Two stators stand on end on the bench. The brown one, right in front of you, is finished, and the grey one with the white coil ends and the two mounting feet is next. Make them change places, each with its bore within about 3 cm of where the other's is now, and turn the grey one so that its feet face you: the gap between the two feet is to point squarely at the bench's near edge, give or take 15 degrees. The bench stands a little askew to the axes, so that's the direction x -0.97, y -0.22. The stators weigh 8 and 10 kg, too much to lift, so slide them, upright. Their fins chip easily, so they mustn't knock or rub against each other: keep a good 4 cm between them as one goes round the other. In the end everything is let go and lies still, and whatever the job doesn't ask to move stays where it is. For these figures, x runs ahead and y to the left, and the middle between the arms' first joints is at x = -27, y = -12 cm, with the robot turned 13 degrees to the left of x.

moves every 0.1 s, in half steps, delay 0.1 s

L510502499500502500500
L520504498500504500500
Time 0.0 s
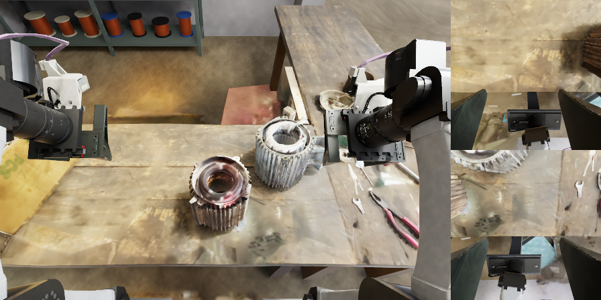C553 R564602319500590544600500499087 L426599320500587550600499500087

L548508494500512500500
L569508490502516500500
L601508484504522500500
L621508478506524500500
L634510475508526499500
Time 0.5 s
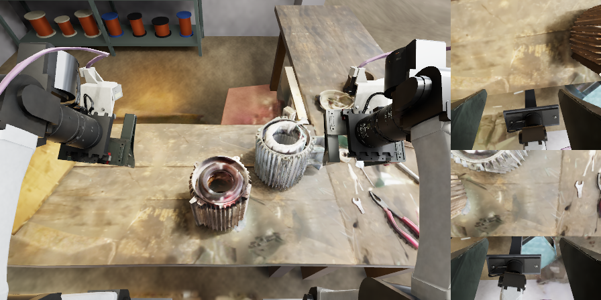C553 R564602319500590544600500499087 L441603319509588546599499484087

L638516475506524500500
L639518477504524500500
L637518479504522500500
L637520483504522500500
L639528485500522502500
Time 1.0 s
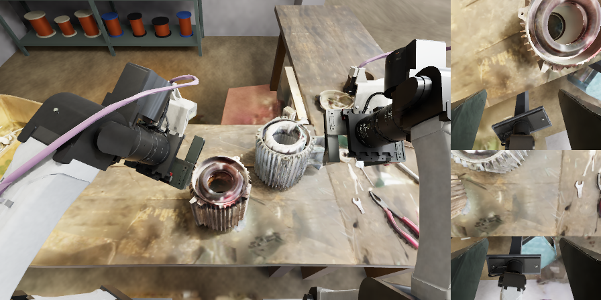C553 R564602319500590544600500499087 L474607313522587544590499456087

L623530488498518502500
L610520493502516500500
L590504501506512496500
L576492502507510493500
L555488506508504495500
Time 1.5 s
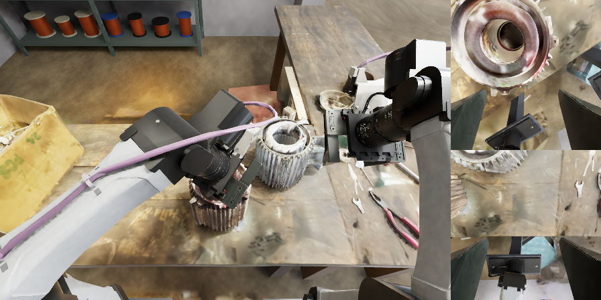C553 R564602319500590544600500499087 L498615309528589536580500439087

L541486507508502495500
L523484510508498495500
L515482511505496494500
L511482511505496494500
L511482511505496494500
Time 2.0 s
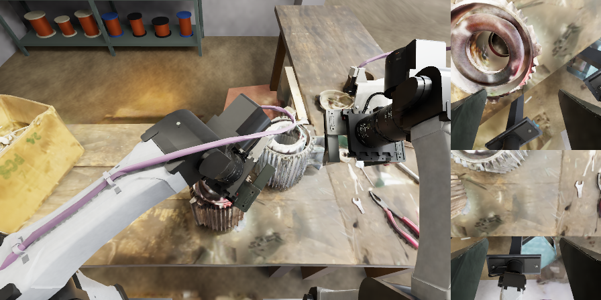C553 R564602319500590544600500499087 L503616308529589535577500436087

L509484509506496496500
L509484511505496494500
L507488507506496496500
L504492504
L500494502
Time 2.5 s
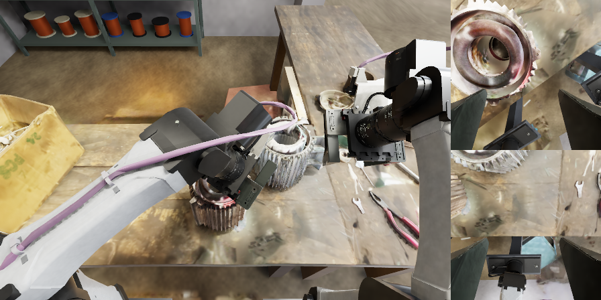C553 R564602319500590544600500499087 L504614310530588537578500437087

L500496502
hold
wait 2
L502506502
L502510504
L505528508
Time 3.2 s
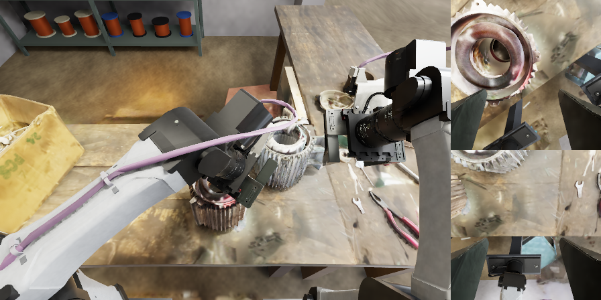C553 R564602319500590544600500499087 L505613310531587539578500438087

L503544510
L501568508496500504500
L499580508
L495584506496500504500
L492580505
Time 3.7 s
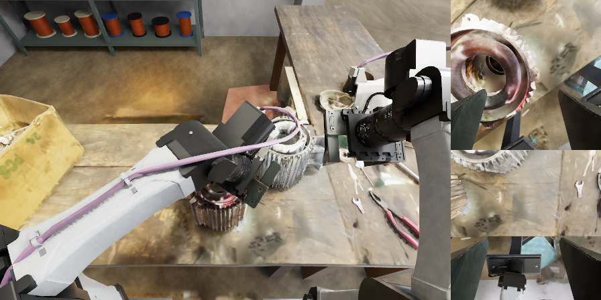C553 R564602319500590544600500499087 L509622314533585541578499438087

L490576503498500504500
L488570503
L486560501
L484552499
L482542499496500504494
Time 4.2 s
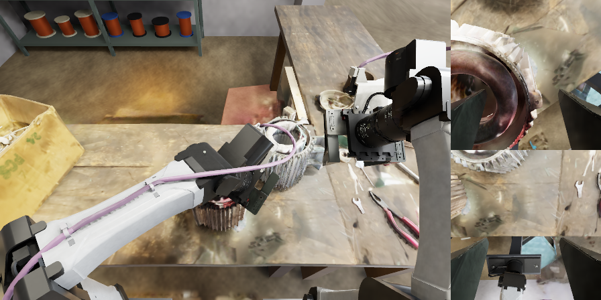C553 R564602319500590544600500499087 L511635316534584542578499438087

L482536497497500506494
L482528497497500506488
L482522497497500506488
L482520497497500506488
L482520497497500506488
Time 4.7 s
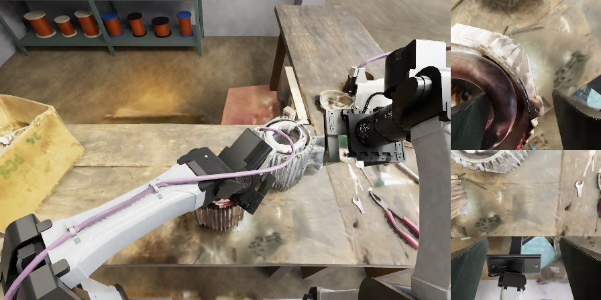C553 R564602319500590544600500499087 L511637316534584542578499438070

L482520497496500504488
L484520495494502504488
L489516493496502502488
L494508495496502500488
L494508495496500500494
